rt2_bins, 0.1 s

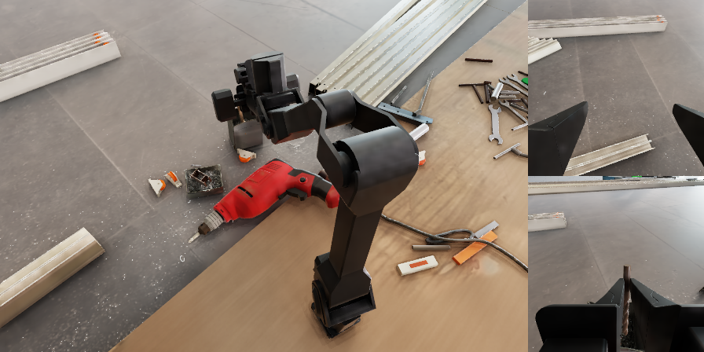R 481 -294 149, 91 -11 -39, -12 -99 0, 5. L 356 230 295, 77 -1 -64, 0 -100 1, 86. Camera -81 -45 651, 53 -27 -81, -46 -89 0

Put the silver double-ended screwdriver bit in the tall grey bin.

0 128 128 123 128 129 128 255 128 128 128 128 128 128 0
